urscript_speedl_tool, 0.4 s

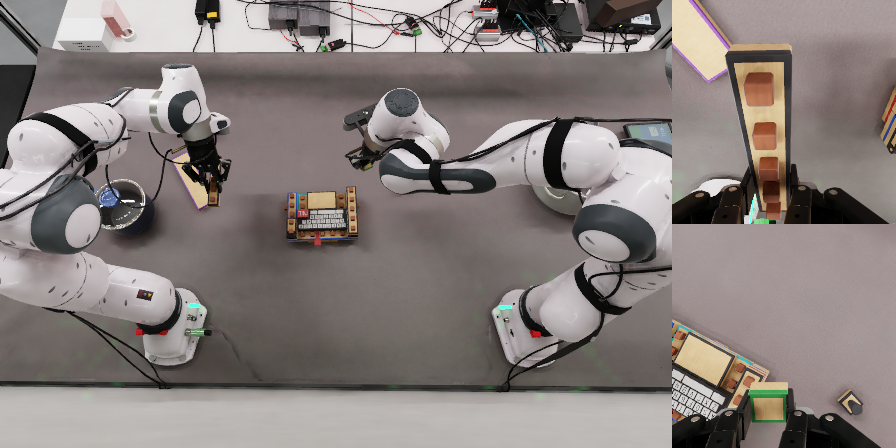R 77 1006 552, -14 98 14, 87 6 48, 31. L -368 1034 487, 3 87 -50, 100 -1 4, 32. Camera 1214, -1 94 34, 100 1 0

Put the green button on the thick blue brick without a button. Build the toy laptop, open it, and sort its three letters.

speedl(in_tool([0.003, -0.051, 0.012, -0.05, 0.01, -0.72]), a=5) # right
rq_move(255) # right
speedl(in_tool([0.000, 0.000, 0.000, 0.00, 0.00, 0.00]), a=5) # left
rq_move(255) # left
